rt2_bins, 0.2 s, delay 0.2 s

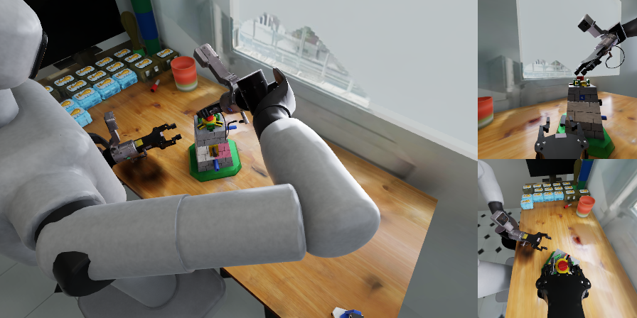R 404 20 241, 4 76 -65, 100 -6 -1, 35. L 345 142 107, 93 -35 9, -35 -94 0, 51. Camera 49 -447 735, 45 43 -78, 69 -73 0

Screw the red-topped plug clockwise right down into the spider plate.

0 128 129 129 128 129 157 120 128 128 128 128 128 128 67
